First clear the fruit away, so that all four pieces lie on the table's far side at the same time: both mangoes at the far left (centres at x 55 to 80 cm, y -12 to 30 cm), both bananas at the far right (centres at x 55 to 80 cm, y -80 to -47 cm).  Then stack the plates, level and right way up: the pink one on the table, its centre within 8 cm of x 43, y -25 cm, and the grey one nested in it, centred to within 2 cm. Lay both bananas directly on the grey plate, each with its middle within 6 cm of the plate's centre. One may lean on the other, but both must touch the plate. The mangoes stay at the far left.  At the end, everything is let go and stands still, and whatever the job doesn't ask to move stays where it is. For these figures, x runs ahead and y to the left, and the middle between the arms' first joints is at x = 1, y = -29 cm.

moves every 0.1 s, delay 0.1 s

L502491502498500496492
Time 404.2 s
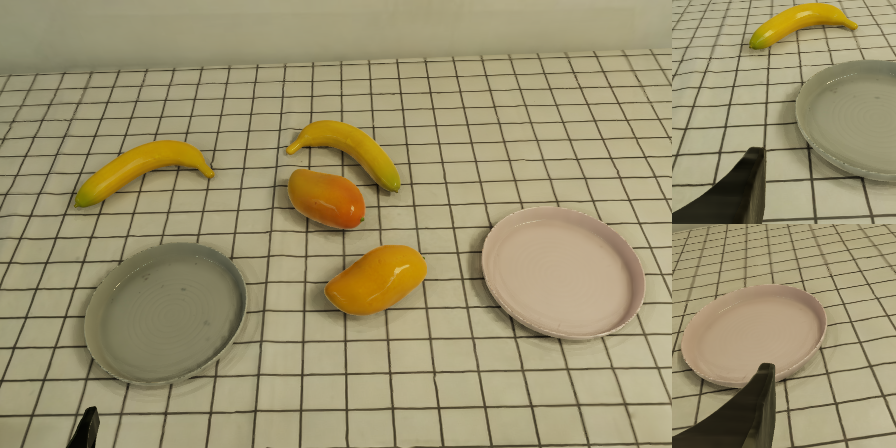C552 R584610292503533594599514492101 L433612289496534594600509501101

L504483504495499492492
L506471508492498487500
L508464512491498483500
L512462519489497480500
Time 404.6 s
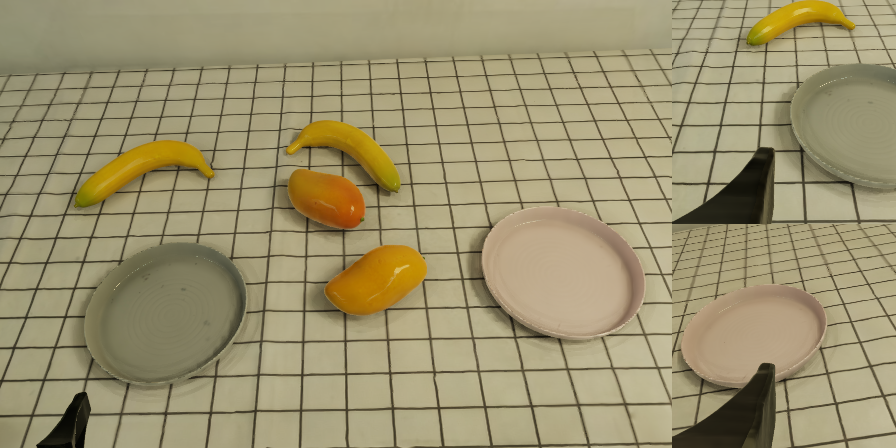C552 R584610292503533594599514492101 L434605291498541591600500502094

L513462524488496479500
L514467528488495481500
L515471530488495482500
L516476531489494484500
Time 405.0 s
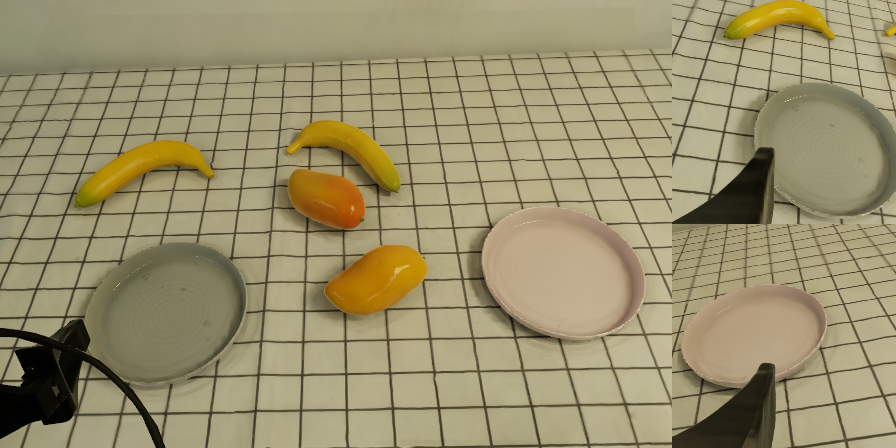C552 R584610292503533594599514492101 L438593300505553585597478508094

L516479532489494486500
L515483533490493487500
L516486534490493488500
L519490535490493489500
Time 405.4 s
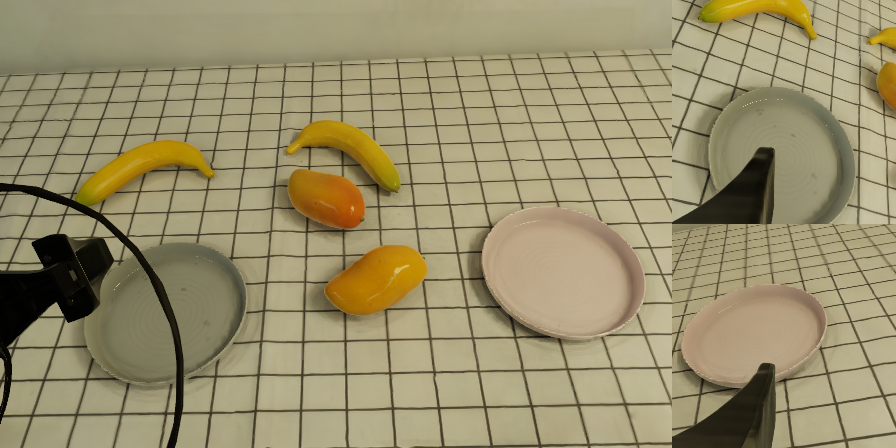C552 R584610292503533594599514492101 L443587311508562578592465518094

L520492535490493490500
L520496535490493491500
L520498534491493491500
L521501534491493492500
